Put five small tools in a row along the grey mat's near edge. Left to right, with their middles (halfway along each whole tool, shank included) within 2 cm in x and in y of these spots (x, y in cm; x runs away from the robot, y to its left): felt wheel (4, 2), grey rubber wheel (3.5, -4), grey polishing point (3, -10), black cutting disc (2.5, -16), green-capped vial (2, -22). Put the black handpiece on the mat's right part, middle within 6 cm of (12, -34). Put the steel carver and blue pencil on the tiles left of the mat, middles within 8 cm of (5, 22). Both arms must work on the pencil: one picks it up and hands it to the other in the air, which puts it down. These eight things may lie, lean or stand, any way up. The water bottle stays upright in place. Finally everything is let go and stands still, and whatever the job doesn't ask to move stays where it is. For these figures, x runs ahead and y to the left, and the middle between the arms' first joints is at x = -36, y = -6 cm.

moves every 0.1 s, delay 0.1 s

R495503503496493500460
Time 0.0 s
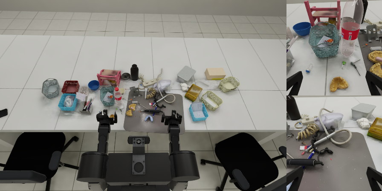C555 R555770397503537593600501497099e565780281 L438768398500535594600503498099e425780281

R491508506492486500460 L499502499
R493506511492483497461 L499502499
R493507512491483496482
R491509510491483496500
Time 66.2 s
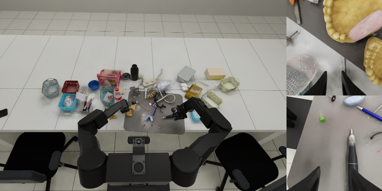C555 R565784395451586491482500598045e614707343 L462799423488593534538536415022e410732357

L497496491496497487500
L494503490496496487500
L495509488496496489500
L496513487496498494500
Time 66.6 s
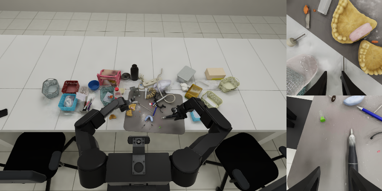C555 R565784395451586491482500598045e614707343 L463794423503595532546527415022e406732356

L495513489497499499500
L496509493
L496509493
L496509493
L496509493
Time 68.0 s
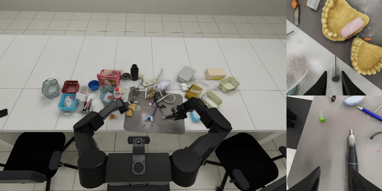C555 R565784395451586491482500598045e614707343 L463798420507595529548523415022e404734353

L501512501
L503512500
L504514499
L505512498
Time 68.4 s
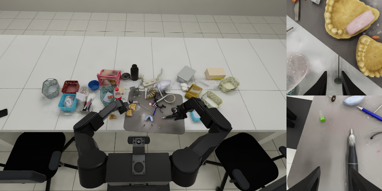C555 R565784395451586491482500598045e614707343 L461800421506595530549523416022e404735353

L507509498
L509506498
L509505499
L509505499
L509505499
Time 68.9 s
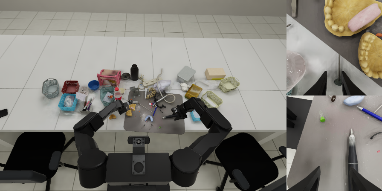C555 R565784395451586491482500598045e614707343 L460801421506595530549523416022e404735353

L509504499
L507502499
L506501499
L506501499
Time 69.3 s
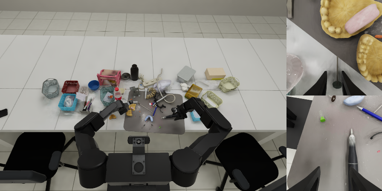C555 R565784395451586491482500598045e614707343 L461802421505596529549523416022e405735353

L506501499
L506501499
L506501499
L506501499
L506501499
L506501499
L506501499
L506501499
L507501500
L508500500
L508500500500501499495
L508500500500501499495
L507500500500501500494
L505500500500501500494
L505500501500501500495
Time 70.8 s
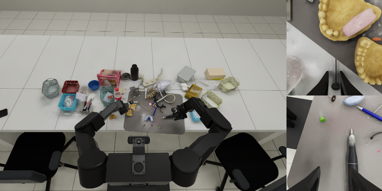C555 R565784395451586491482500598045e614707343 L462803420505596529548523416016e406735353

L503500501500500500495
L502499501500500500495
L502499501500500500495
L500499501501500500495
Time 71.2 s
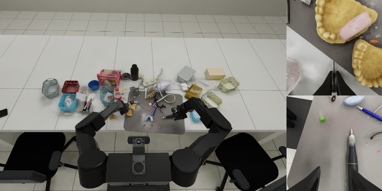C555 R565784395451586491482500598045e614707343 L463803420505596529548523415005e407736354

L499499501
hold
hold
hold
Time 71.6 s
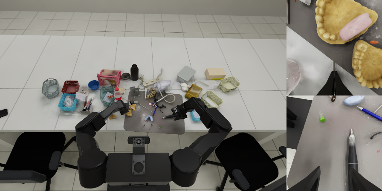C555 R565784395451586491482500598045e614707343 L463803420505596529548523415001e407736354

L500491498
L499485496
L499475496
L496469497
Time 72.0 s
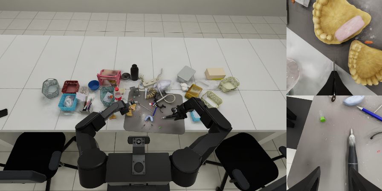C555 R565784395451586491482500598045e614707343 L466800418505596527547522414001e406735353

L489476501
L485484506502498499500
L487490507
L488490507
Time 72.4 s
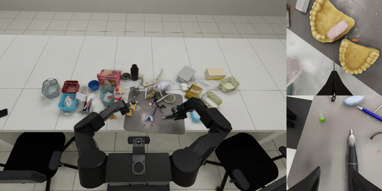C555 R565784395451586491482500598045e614707343 L466797416506596527546521414001e405735353

L487490507
L487490507
L490492506
L496495503
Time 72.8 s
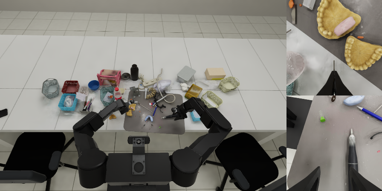C555 R565784395451586491482500598045e614707343 L463795418505596529548523415001e403734353

hold
hold
hold
hold
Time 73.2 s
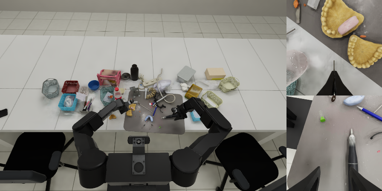C555 R565784395451586491482500598045e614707343 L463795418506596529548523415001e403734353

hold
L508498489498501499500
L517495477497503498500
L524494470496505497500
L527498465495506497500
L524503465494505498500
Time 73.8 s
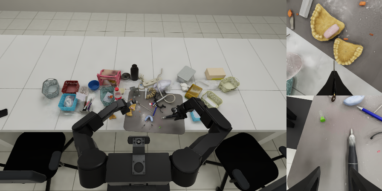C555 R565784395451586491482500598045e614707343 L470789411509596525545518412001e402734352

L526505464494505497500
L529504465494505497500e505504501
L533505462493506497500e508502504
L524506472496506500500
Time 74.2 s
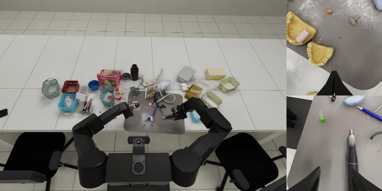C555 R565784395451586491482500598045e614707343 L477789400514597518543510410001e403736351

L525504475497505498500
L528507471496505498500
L533510465494507498500e514502507
L531513468494507498500e514499509
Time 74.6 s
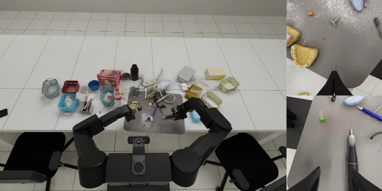C555 R565784395451586491482500598045e614707343 L482790392516598512540504409001e403736351

L524515478498507500500
L522509489500504498500
L522512488499504498500
L521515486498504499500e515501508
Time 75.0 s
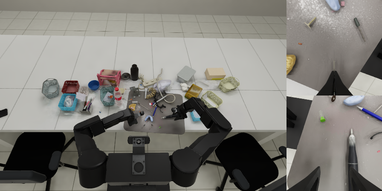C555 R565784395451586491482500598045e614707343 L485794387517598510537503407001e405736352

L518516487497503500500e514499508
L514514489498504501500
L513509498
L511510498
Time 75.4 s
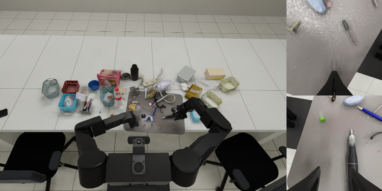C555 R565784395451586491482500598045e614707343 L488798384519598507535500406001e406736353

L511513497
L512514495e513500507
L512512494e513499507
L510507495
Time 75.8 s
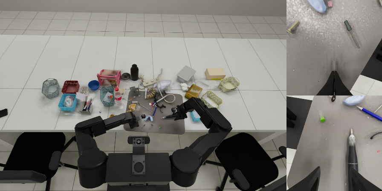C555 R565784395451586491482500598045e614707343 L488800383519598508534501406001e407736353

L511502500
L511503499
L511504498
L511504498
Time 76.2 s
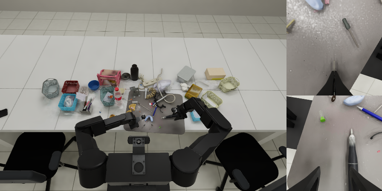C555 R565784395451586491482500598045e614707343 L488801383518598507534501406001e407735354

L509502498
L505501499
hold
hold
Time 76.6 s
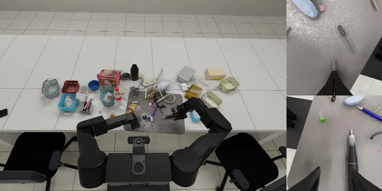C555 R565784395451586491482500598045e614707343 L491802383518598507533500406001e409736355

hold
hold
hold
hold
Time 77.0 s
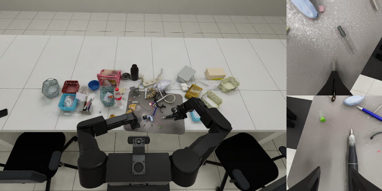C555 R565784395451586491482500598045e614707343 L491802383518598507533500406001e409736355

hold
L500500500500500500527
L500500500500500500527
L500500500500500500519
hold
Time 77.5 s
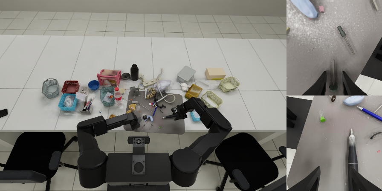C555 R565784395451586491482500598045e614707343 L491802383518598507533500406025e409736355

hold
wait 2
L499489502
L499478505500501502500
L496472518503503504500
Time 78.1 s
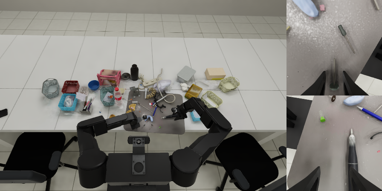C555 R565784395451586491482500598045e614707343 L490801383516598506533500406026e410735356

L495473527505506506500
L496481523504504505500
L493492526504503507500e510475516
L487500528504505509500e512474517
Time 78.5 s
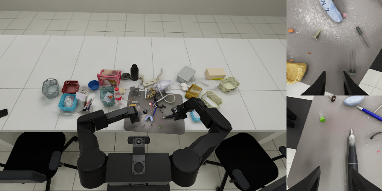C555 R565784395451586491482500598045e614707343 L488792393509599511526508404026e412726361

L485499534505505511500
L487497537505503510500
L487500536506504510500
L487499535506504510500
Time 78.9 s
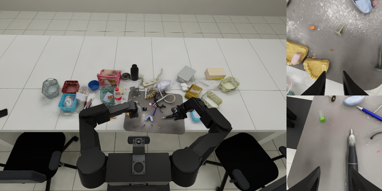C555 R565784395451586491482500598045e614707343 L484791404497598517517517403026e417718366

L485498535506503510500
L486498537507503510500
L487499535507503509500
L486498536507502509500
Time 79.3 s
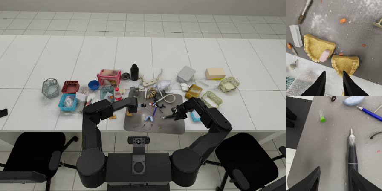C555 R565784395451586491482500598045e614707343 L480790418486595527507528404026e423713370

L485498536507502509500
L485498536507502509500
L485500533507502508500
L486503529506501506500
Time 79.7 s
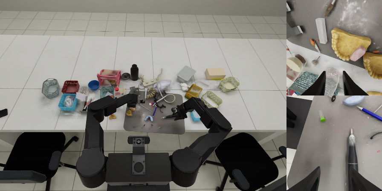C555 R565784395451586491482500598045e614707343 L475789433476589539497540408026e432709373

L487504523504500505500
L488502519504500505500
L493500511503500503500
L494504507
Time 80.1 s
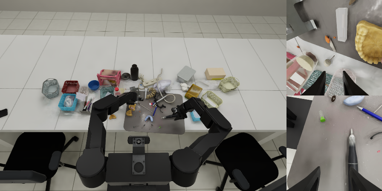C555 R565784395451586491482500598045e614707343 L472790440472586544494544410026e437708373

L494508506
L493509505
L494510503500500502500
L495511501
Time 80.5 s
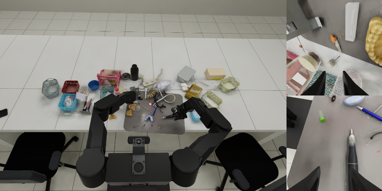C555 R565784395451586491482500598045e614707343 L470791444472585545494546411026e439708374

L496512500
L496512500500500501500
L495512499
L497513495
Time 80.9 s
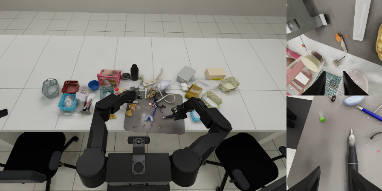C555 R565784395451586491482500598045e614707343 L469791446471583547493547412026e441708374

L499512493
L500513492
L500512492
L500513492
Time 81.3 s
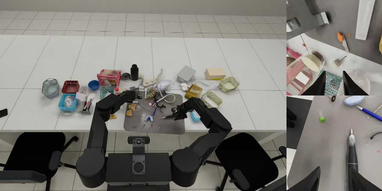C555 R565784395451586491482500598045e614707343 L469791446471583547493547412026e442708374

L500510494
L500504498
hold
hold
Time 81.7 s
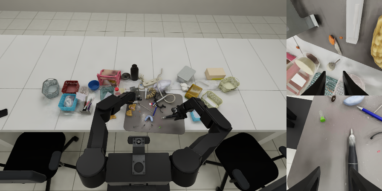C555 R565784395451586491482500598045e614707343 L469794445471584546493546411026e442710373

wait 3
L497504501
L495509503
L495509501
L495510500
L497509500
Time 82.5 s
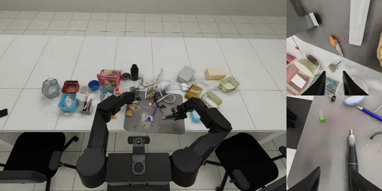C555 R565784395451586491482500598045e614707343 L467796446471584546493546412026e444711373

L496509501
L497507500
L497507500
L497507501
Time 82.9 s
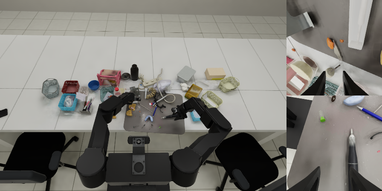C555 R565784395451586491482500598045e614707343 L467798447471584546493546412026e445712373

L497507500
L498507498
L499506499
L500505499
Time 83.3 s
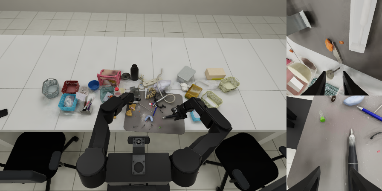C555 R565784395451586491482500598045e614707343 L466800447471584546493546412026e447713373

L500503498
L500502498
L499502498
L499502498
L499502499
L498502499
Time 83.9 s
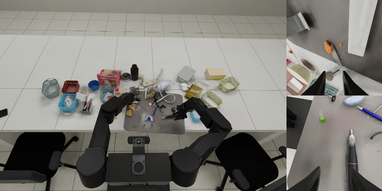C555 R565784395451586491482500598045e614707343 L466801447471584546493546412026e448714373

L498501500
hold
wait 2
L499500502500500500496
L499501504
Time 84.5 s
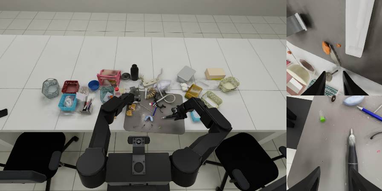C555 R565784395451586491482500598045e614707343 L466801447471584546493546411026e449714372

L499501506501499501491
L502502505500499501494
L505502503500500500491
L504501503501500500494e511502498
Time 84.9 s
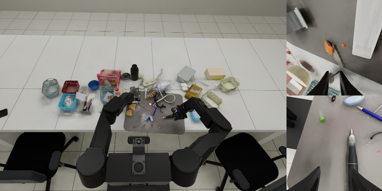C555 R565784395451586491482500598045e614707343 L466802449470584545493546411015e452715372

L501502501500500500493
L501502501
L503501501
L505501500
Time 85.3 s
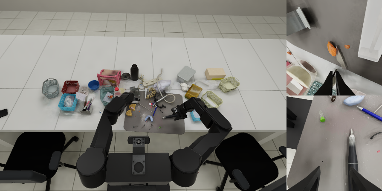C555 R565784395451586491482500598045e614707343 L465802450470584546494546411005e454715372

L505501499
L505500499
L505501499
L504501499
L504500499
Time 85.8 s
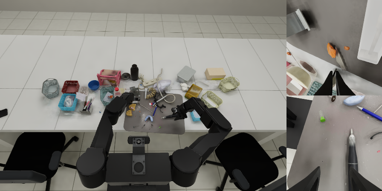C555 R565784395451586491482500598045e614707343 L465802449470584546494546411005e455715372

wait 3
L497500501
L495500501
L495500501
L495500501
L494500501
L495500501
L494500502
L495500502
L496500501
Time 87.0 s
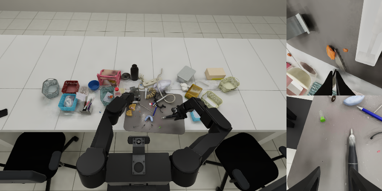C555 R565784395451586491482500598045e614707343 L466802449471584545493546411005e455715372

L496500501
L496500500
L496500500
L496501500
L495500500
